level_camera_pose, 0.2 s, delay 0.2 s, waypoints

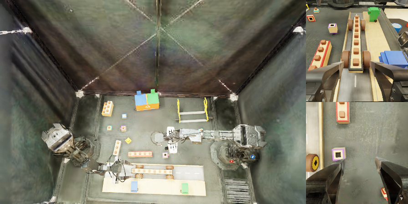R 75 1113 255, -37 93 -1, -6 -1 100, 52. L -132 1165 103, 89 45 -3, -3 -1 -100, 54. Camera 1240, 0 90 44, 100 0 0
R519778314463593499494499600052 L467791276589545497497499400054

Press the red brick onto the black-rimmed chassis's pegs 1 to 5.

R518779314462593499493499600052 L468794276589545498497502400055
